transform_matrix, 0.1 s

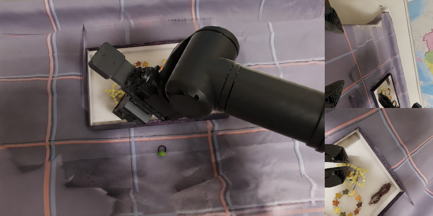R 475 93 16, 28 36 -89, 80 -60 0, 5. L 266 445 207, 75 -29 -59, -36 -93 0, 92. Camera 167 26 859, 33 -3 -94, -8 -100 0
right matrix: 0.532 0.800 0.277 0.475 0.713 -0.600 0.363 0.093 0.457 0.004 -0.890 0.016; gripper: 0.005
left matrix: 0.550 -0.362 0.753 0.266 -0.212 -0.932 -0.293 0.445 0.808 0.001 -0.589 0.207; gripper: 0.092

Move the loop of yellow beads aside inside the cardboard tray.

right matrix: 0.535 0.799 0.275 0.475 0.710 -0.602 0.367 0.094 0.458 -0.001 -0.889 0.035; gripper: 0.000
